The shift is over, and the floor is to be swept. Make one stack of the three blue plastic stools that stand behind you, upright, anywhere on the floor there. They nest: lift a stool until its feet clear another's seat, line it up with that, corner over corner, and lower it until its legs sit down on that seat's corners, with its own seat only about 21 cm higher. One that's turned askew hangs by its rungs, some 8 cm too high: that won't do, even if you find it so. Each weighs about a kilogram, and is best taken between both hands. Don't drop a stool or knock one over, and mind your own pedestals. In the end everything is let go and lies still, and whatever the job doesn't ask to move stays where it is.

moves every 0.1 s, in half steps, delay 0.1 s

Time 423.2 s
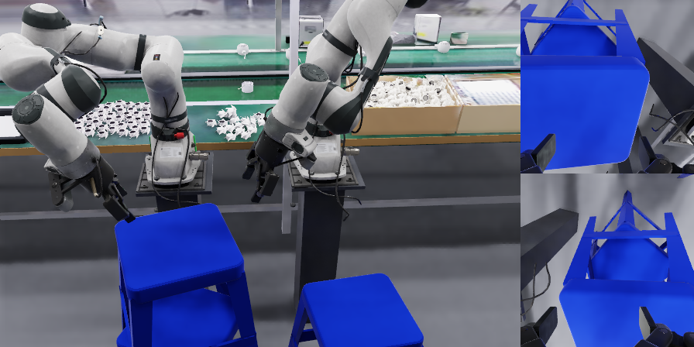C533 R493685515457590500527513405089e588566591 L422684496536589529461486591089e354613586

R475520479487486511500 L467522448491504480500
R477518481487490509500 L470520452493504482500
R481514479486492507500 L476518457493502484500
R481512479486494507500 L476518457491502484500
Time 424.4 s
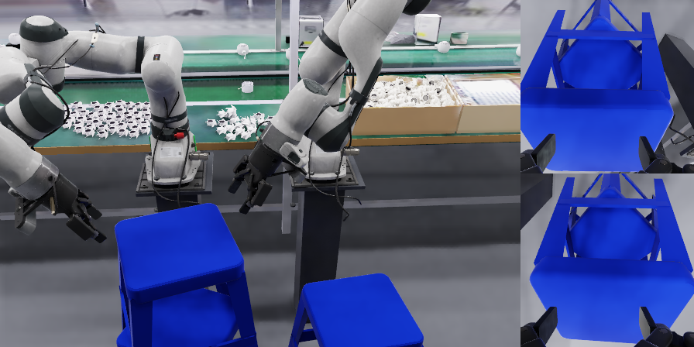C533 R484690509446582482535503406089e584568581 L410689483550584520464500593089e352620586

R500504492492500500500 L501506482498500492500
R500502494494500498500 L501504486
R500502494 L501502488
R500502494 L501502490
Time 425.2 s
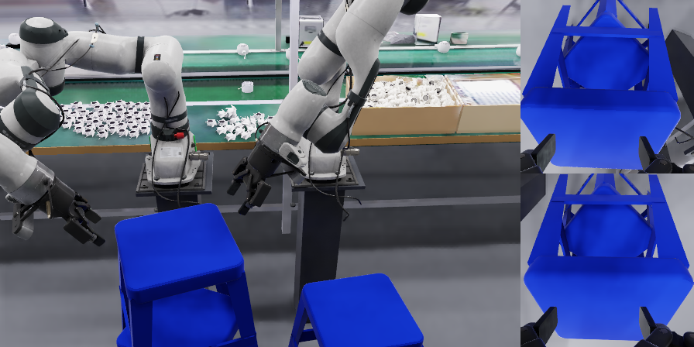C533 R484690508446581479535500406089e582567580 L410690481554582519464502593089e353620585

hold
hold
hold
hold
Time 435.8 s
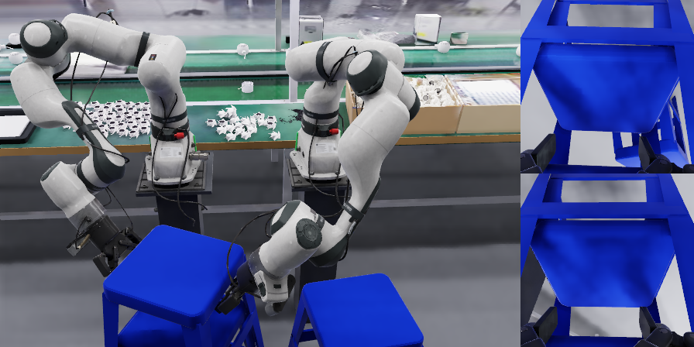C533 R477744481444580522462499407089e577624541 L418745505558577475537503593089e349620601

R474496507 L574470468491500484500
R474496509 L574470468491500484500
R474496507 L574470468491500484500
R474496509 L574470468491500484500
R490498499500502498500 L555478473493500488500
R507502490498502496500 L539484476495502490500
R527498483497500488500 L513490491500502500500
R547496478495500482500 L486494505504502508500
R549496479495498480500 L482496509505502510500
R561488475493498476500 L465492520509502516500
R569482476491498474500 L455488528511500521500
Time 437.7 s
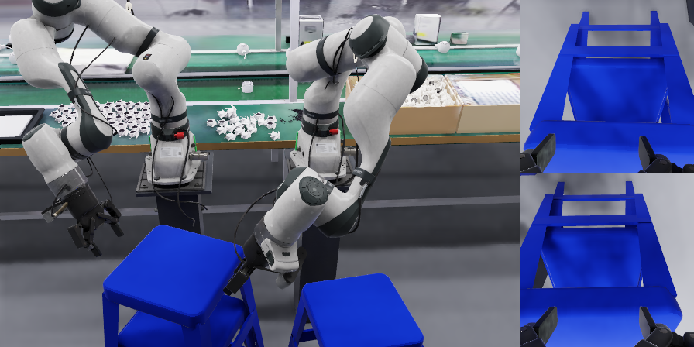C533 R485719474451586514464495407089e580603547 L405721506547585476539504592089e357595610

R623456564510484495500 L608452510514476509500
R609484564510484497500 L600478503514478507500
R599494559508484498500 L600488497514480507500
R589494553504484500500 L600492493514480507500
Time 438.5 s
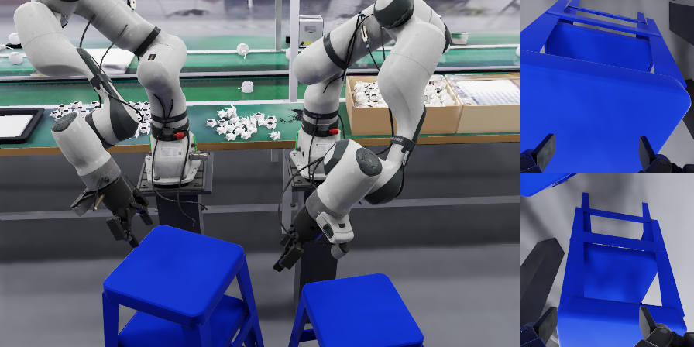C533 R513712485449585510479499402089e596591565 L429714505542590492519500598089e365584596

R586488542500484500500 L591490485511482511500
R588488543500484500500 L595492485513482511500e540490418
R580488540500486500500 L589492487513482511500e540492424
R584488542500484500500 L595494487513482513500
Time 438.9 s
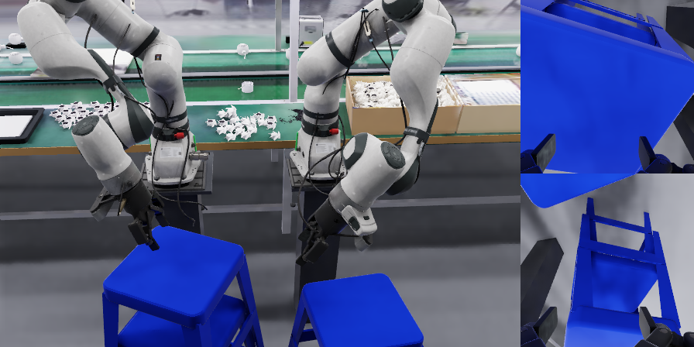C533 R526713490446584506488500401089e602588573 L441713502538592499509497600089e371582584

R586488542500484500500 L597496487511482513500
R578488540500484500500 L589498491511484513500
R580488540502484500500 L591500491513484513500
R582490540502484500500 L593502491513482513500
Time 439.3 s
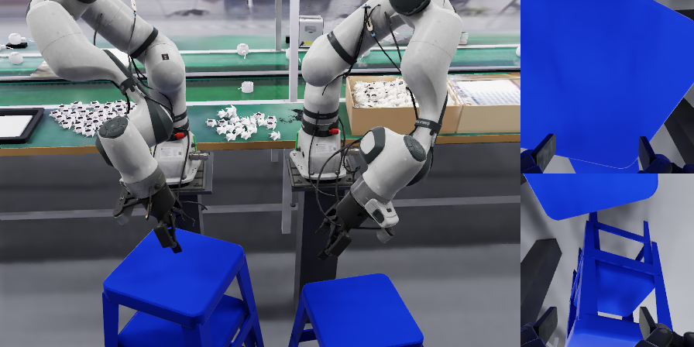C533 R538712495445583502496500400089e607586583 L454712499533594505500495600089e379580573

R576490538500484500500 L589502491513484511500
R578490538500484500500 L593504491511484511500
R578488540500484500500 L597504491511484511500
R572488536500486500500 L590506493513486511500
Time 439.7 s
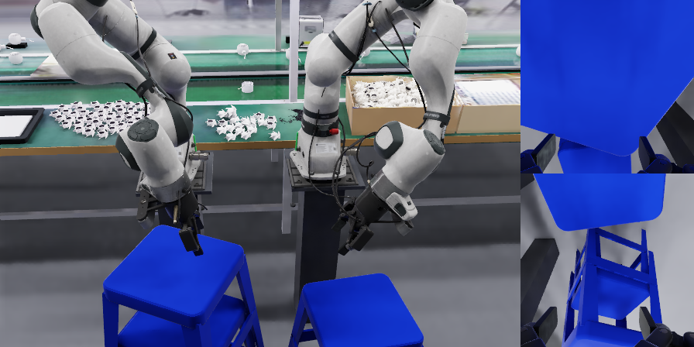C533 R550713500443582497505500400089e610585591 L466711496526596510491492599089e387580564

R572492536500486500500 L594510493513486511500e556532427
R574496536502486500500 L600514493513486511500e560538425
R568496534502486500500 L594516497514488509500
R570510532502488500500 L596530501514490509500
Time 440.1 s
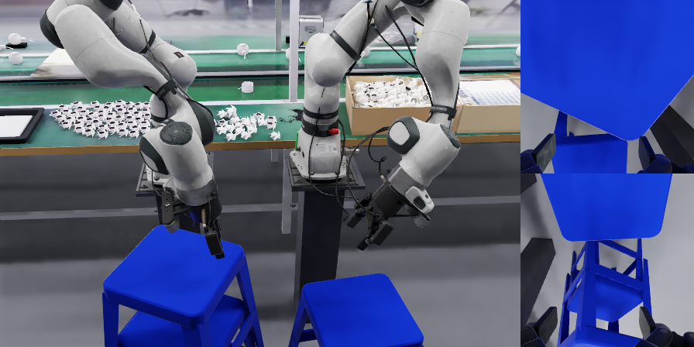C533 R561713504443582492514500401089e612584599 L478711493519597513483490598089e397581556

R572522532502490500500 L596544503514490507500
R567528527502494500500 L588552507514492505500
R565542521 L584568510512496503500
R564554511 L577582512510498503500
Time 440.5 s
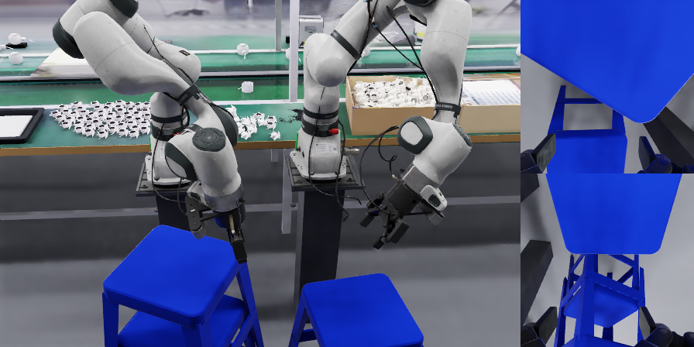C533 R572717508443582489519500402089e614585604 L490714492514598516477488597089e406584548

R556556503500498502500 L567584514510500503500
R552566497 L569590516508502500500
R550572493 L573594516508502498500
R547572490 L571590514506502498500
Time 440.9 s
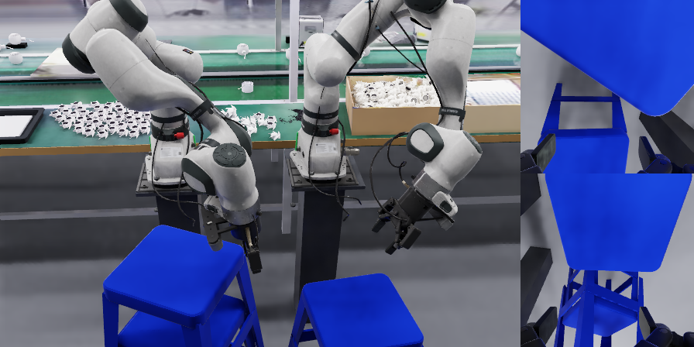C533 R581724511444582489521501402089e616588603 L498723493512598518476486596089e412591541

R549576490 L575594514506504498500
R553580491 L577598514504504498500
R551576491 L573594514
R552580493 L577598516
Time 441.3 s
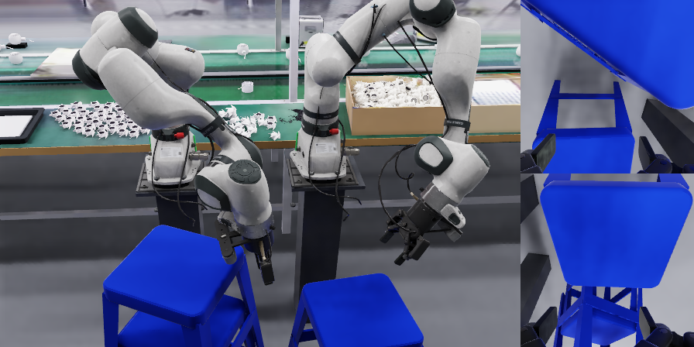C533 R588735511444582488521501402089e620596601 L506733493512598518476485596089e418599536

R554582495 L577600518504504498500
R550576495 L573596518504504498500
R552580497 L575600518504504498500
R554582497 L577604518
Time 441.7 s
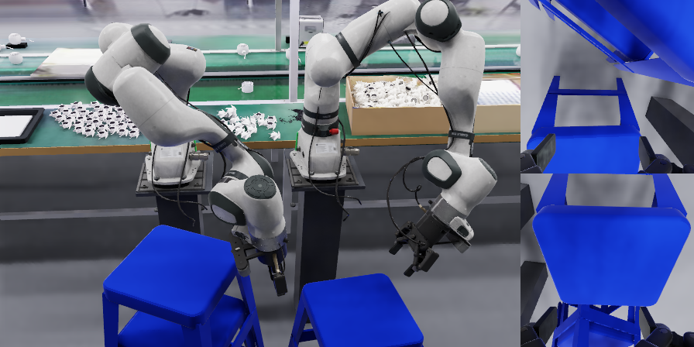C533 R596745511444582487522500402089e623604599 L513743494512598518476485596089e425607532

R550578499 L573598518
R548574500502506502500 L569596520
R542566502502506502500 L563590519
R536558502504506502500 L555582519
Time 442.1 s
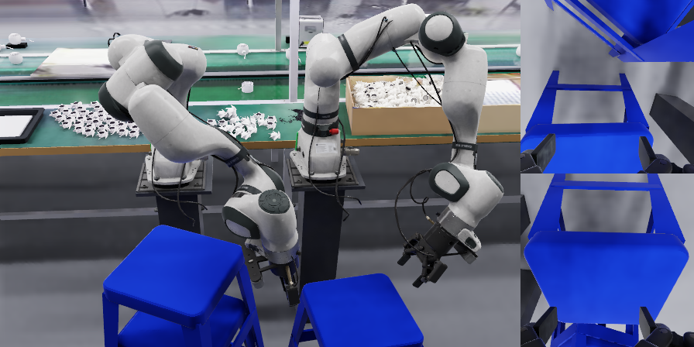C533 R603755511444582486522499403089e626612598 L521752494512598518476485596089e432616530

R532550504504506504500 L549574519
R526542503504506502500 L543566520
R520530503504506502500 L533554520
R516526505504504502500 L529550522
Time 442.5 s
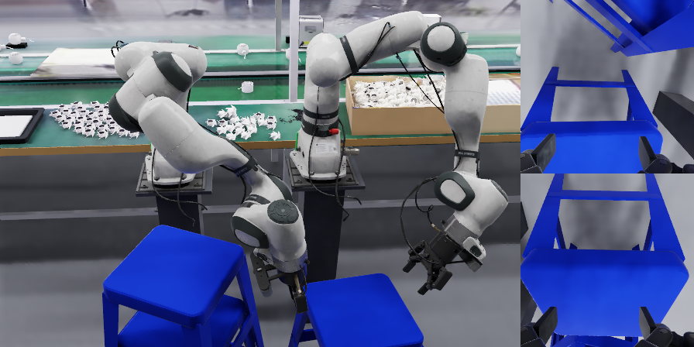C533 R607761511444582486522498402089e627618597 L526759494513597518476485596089e437622529

R514522505504504502500 L527548521
R514522507504506502500 L527550523
R514524509506506502500 L529550526
R516524509506506502500 L529552526
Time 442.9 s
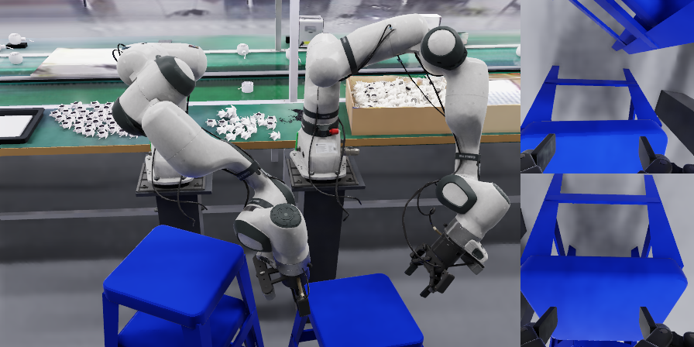C533 R609764511444581485522498403089e627621596 L528761493513597518476485596089e438624529

R514524507504506502500 L529550526
R510520507504506502500 L525544525
R508514508504504502500 L521540525
R504512508504504502500 L517536525
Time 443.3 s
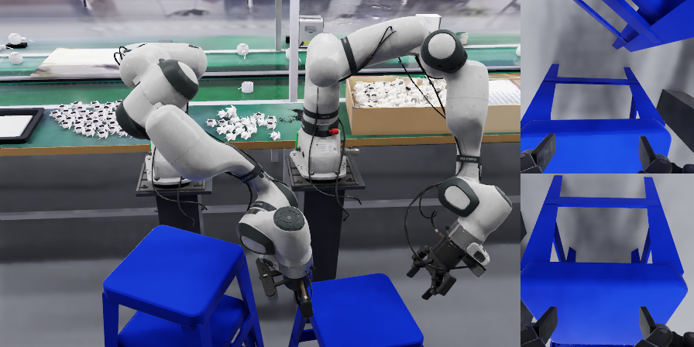C533 R611766511444581486522498403089e627623596 L530763494513597518476485596089e440626529

R504508508506506502500 L513534525
R504508508504506502500 L513534525
R504506508504506502500 L513530525
R504506506 L513522519
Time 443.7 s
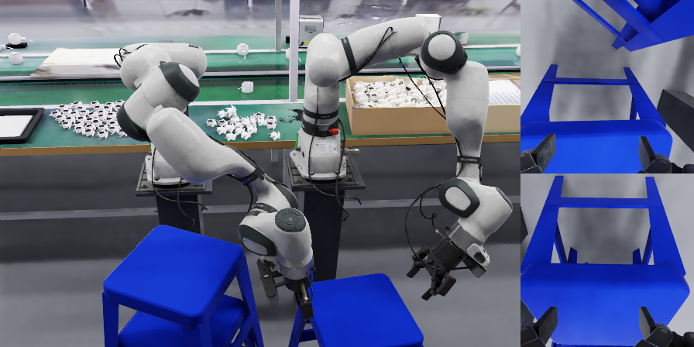C533 R611766511443581487521499402089e627623596 L530765495512597518477485596089e440628529

R502504502 L510510509
L508498500
L504492496
R498496498 L500490498
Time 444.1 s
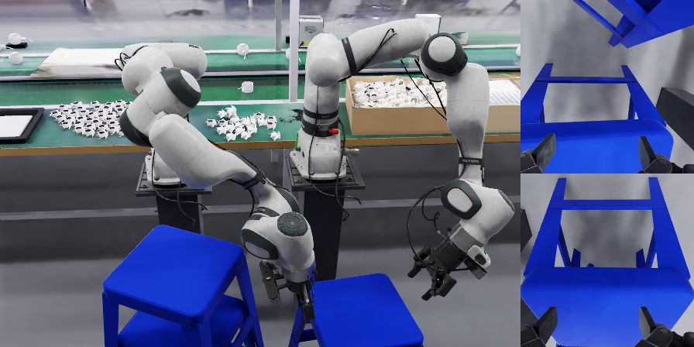C533 R612767512443581489519500402089e628625596 L532768497513597519478484596089e441631529

R498496498 L496494502
R498496498 L494496504
R498496500 L492496504
L494496504
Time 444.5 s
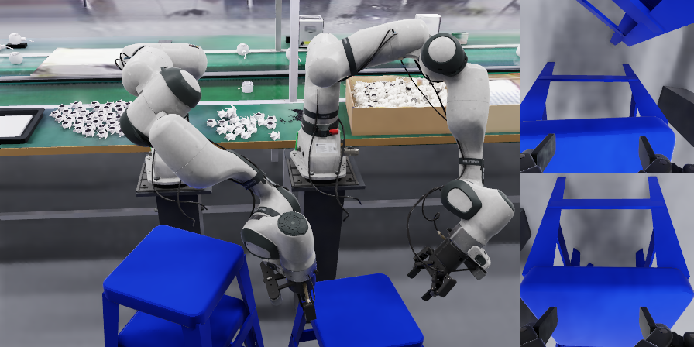C533 R611767512443581489519500402089e628625596 L532768496514597519478484596089e441631529

L494496506
L496498506
L496498508
L496498506
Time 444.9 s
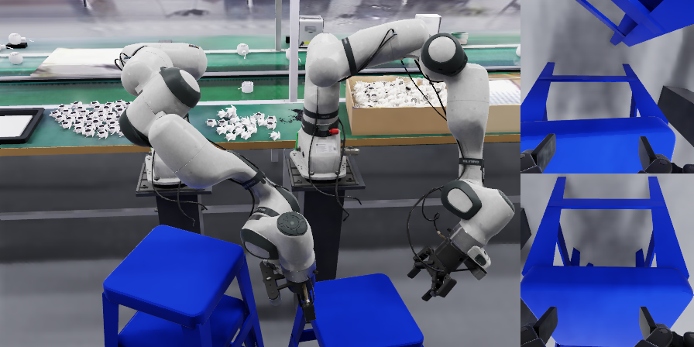C533 R611767512443581489520500402089e628625596 L532768496514597519478484596089e441631529

L496498504
L496496502
L496496502
L496496500
L496498500
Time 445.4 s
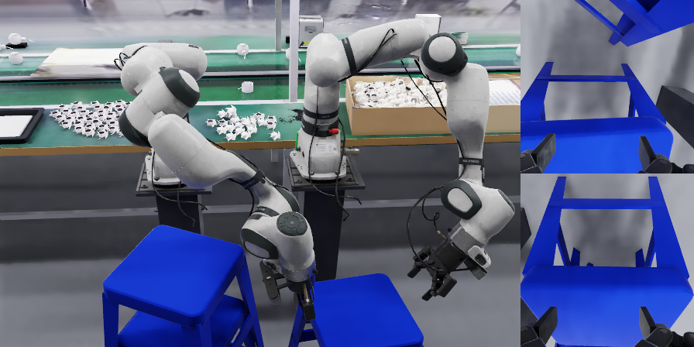C533 R611767512442581488520500402089e628625596 L532768497514597520478484596089e441631529

L496498500
hold
hold
hold
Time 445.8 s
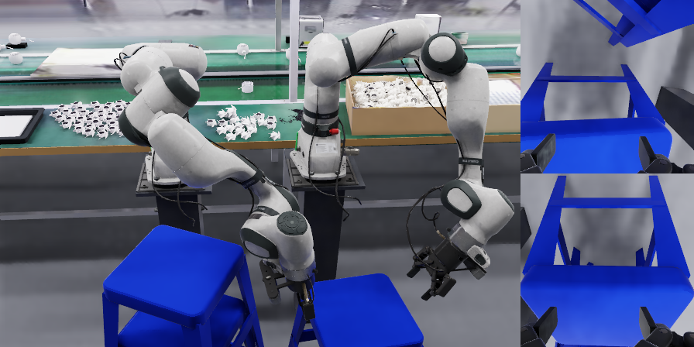C533 R611767512442581489520500402089e628625596 L532767497513597520478484596089e441631529

hold
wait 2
R502506498 L498508500506498498473
R502514498 L498516502512496497473
R502524498502500498500 L500524502520496495460
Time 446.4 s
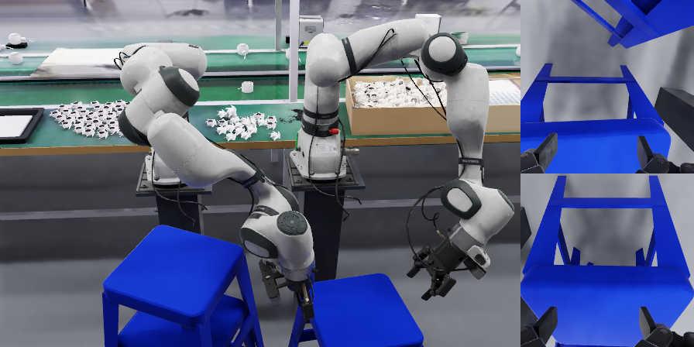C533 R611767512442581489520500402089e628625596 L531767497512597520477483596081e440631529

R504532496 L510532503527496489460
R504552496 L518548501529498487460
R506568494 L522564501529498485460
R507588490 L524582499523500485460e537598514
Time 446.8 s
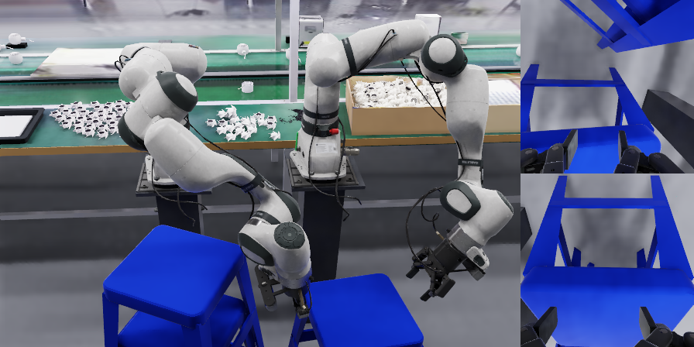C533 R611769513442581489520501402089e628627596 L528769498511595530474474593043e440635529

R507602486 L526592495515502487461e549596521
R507612484 L526600493508502492471
R509616484 L525602489502500494480
R511618483496500496500 L525602487502500496490
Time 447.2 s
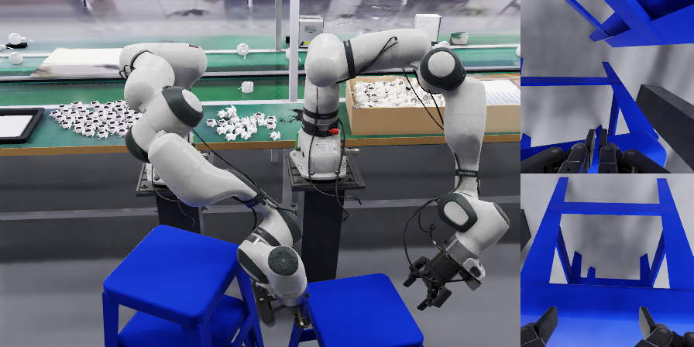C533 R610780513442581490520503402089e627635593 L528780499515592537472467590005e443645530

R511618483496500496500 L521602485e570590540
R505602482496502494500 L521590487e570580540
R497586482496502494500 L525576487
R489562481496502494500 L533552488
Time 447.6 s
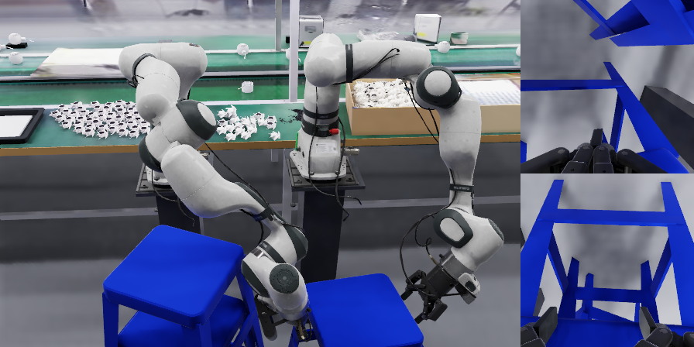C533 R609792512441580490521503402089e625646590 L530791499515591539472466590000e449654533

R487542481496502494500 L533534488
R487530485496502494500 L529524489
R487524487496502494500 L526520491e543522524
R486520491498502494500 L526516495e539516520
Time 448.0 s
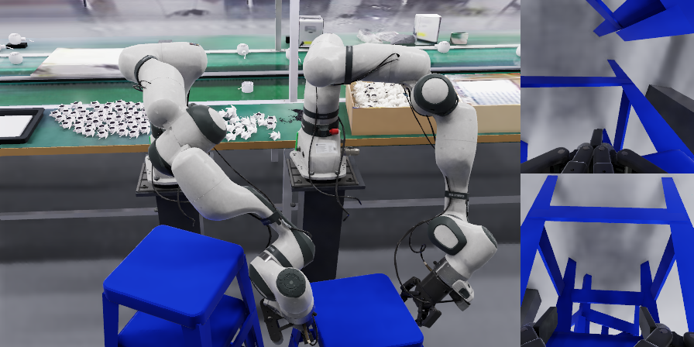C533 R606796510441580489521502402089e623650588 L534794499515591538472467590000e455658536

R484516493 L526514497498502496500
R480512497498502498500 L528508499
R472508497 L528502497498502494500
R464504496500502502500 L530500496496502494500
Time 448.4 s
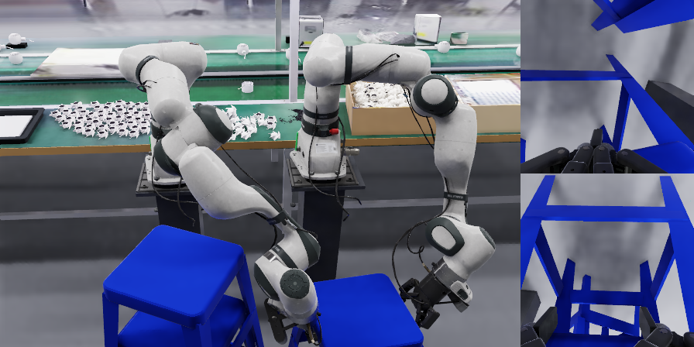C533 R605797510442581489520501402089e623650588 L536794500516591539472466590000e458659538

R456502496500502504500 L538496498498504492500
R450500495500502506500 L544494498499504490500
R448498493500502506500 L546494500499504490500e526496509
R442496493500502508500e493492480 L550490501499504490500e528494509
R438494493500502508500e493492480 L556488503497502490500
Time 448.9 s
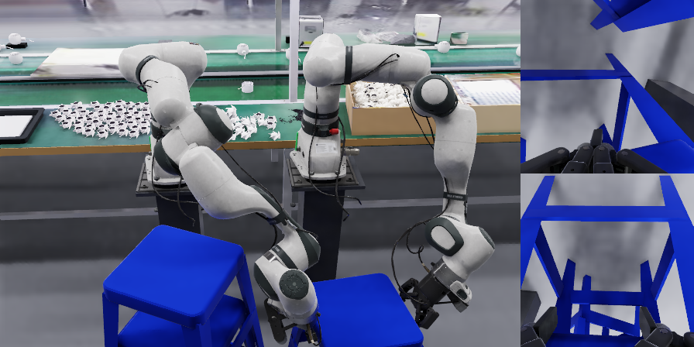C533 R604797510442581489520501402089e623650588 L536794500517590540473465590000e458659538

R436492489499502510500 L562486505497504490500
R433488488499500510500 L568484508497504488500
R433488488499500510500 L568484508499506486500
R433488488499500510500 L568484508499506486500
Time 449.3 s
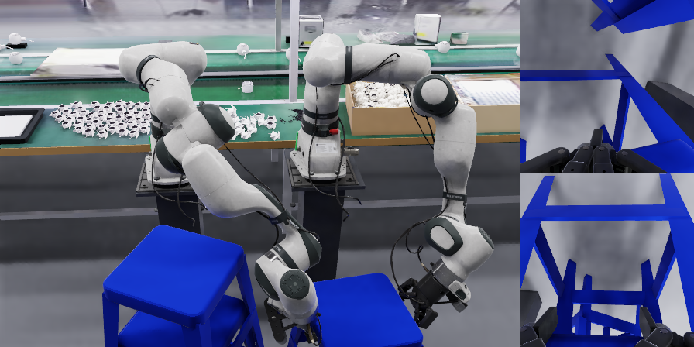C533 R604797510442581489519501402089e623650587 L536794500516590540472465590000e459658538

R433488486499500510500 L568484508499506486500
R433488486499500510500 L568484508497506486500
R435488487499500510500 L568484508497504486500
R433488486499500510500 L568484508497504486500
R433488486499500510500 L568484508499506486500
R435488487499502510500 L568484508499506486500
R433472488501500510500 L568468508499504486500
R430456490501500510500 L566452505499504486500
R429428488501498510500 L564426505499504486500
R426402490501496510500 L564402507499506486500
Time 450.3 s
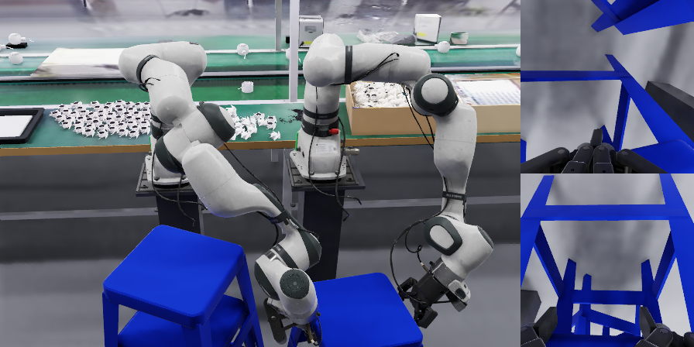C533 R603796510442581489520501402089e624648588 L536793500516591539472466590000e459656537

R424366492501498510500 L564366509501506486500
R422340494501500512500 L561338513501506486500
R424366498501500512500 L563362519503508486500
R424358502503502512500 L561350525503508488500
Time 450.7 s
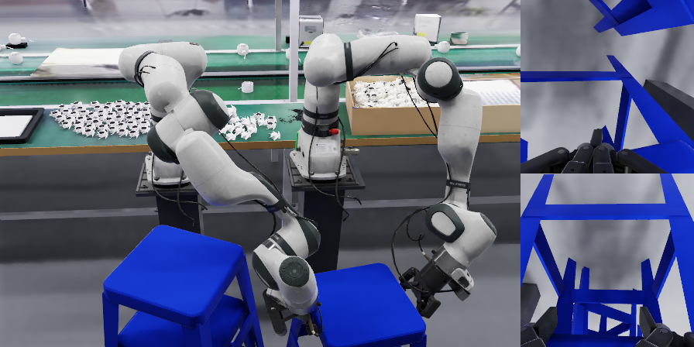C533 R603782508442581488521500402089e626637589 L535781497516591538470467590000e455645533

R424352504503502512500 L556342531505508488500
R424382504503502512500 L558374531505508488500
R424368504503502512500 L559360529505508488500
R424354502505502512500 L559348529507510488500
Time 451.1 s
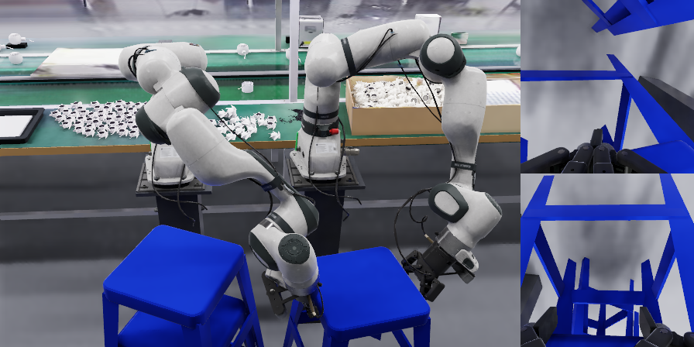C533 R602766508443581487522500402089e626623593 L535764496516591538470468590000e451630531

R426382502505502512500 L561376529507510488500
R426368502505502512500 L561358529507508488500
R426356502505502512500 L559346529507508488500
R428384502505502512500 L561374529507508490500
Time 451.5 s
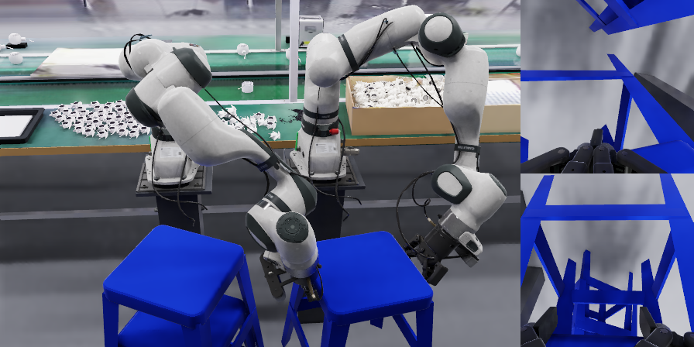C533 R601750508443581487522500402089e625611597 L534749496517591538470468590000e447618531

R430370500505502512500 L561360527507506482500
R432360500503502512500 L559348527507504476500
R432340496503502512500 L559330523510504466500
R434374497503502512500e459414518 L559360523510504468500
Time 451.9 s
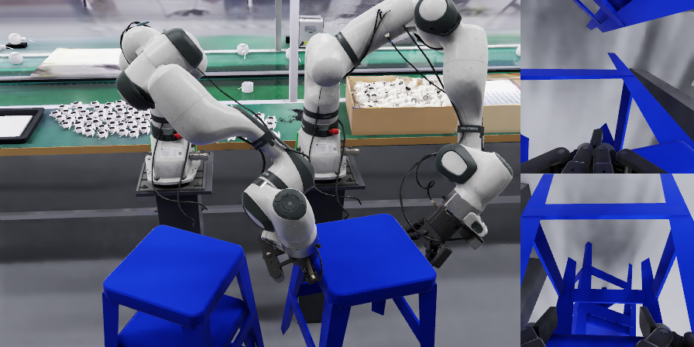C533 R600734507442580487521500402089e622600601 L533732496519590539469468590000e441608533

R436370497503502512500 L557354523512502463500
R438366497503502512500 L555348523512502457500
R442346493503502514500 L555330519513502451500
R444378493503500512500 L555362515510502458500
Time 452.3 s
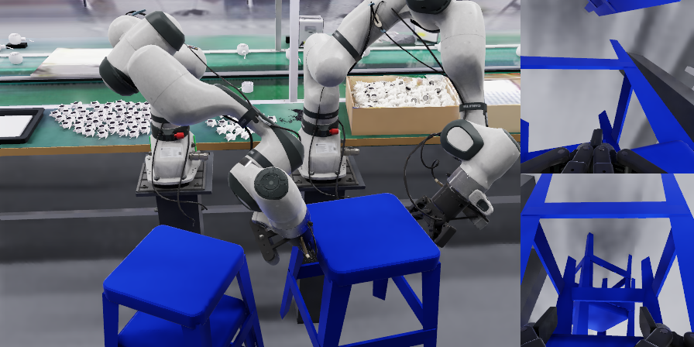C533 R599716507440579488521501402089e617588606 L533715496530586542466469589000e432599535

R446380493503500510500 L553362515510502458500
R450382491501500510500 L551364515510502460500
R452390490501500512500 L553374513510502462500
R455400488499500512500 L552384511510502464500
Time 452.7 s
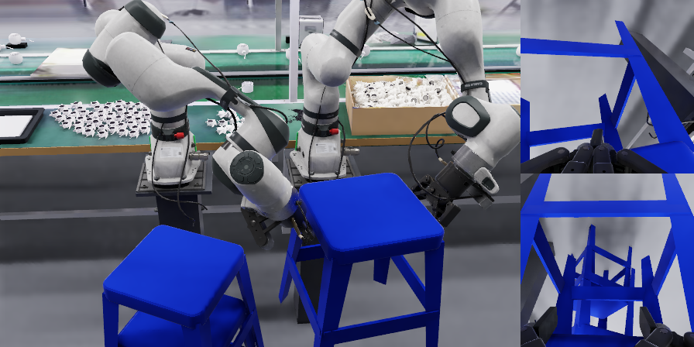C533 R598700507439579488521501402089e611580611 L532699496542579544461472588000e422595537

R455430488499500510500 L552414511507502472500
R457454488499500510500 L552438509507502478500
R457470486499500510500 L552454509507502482500
R457474486499500512500 L552458507505502484500
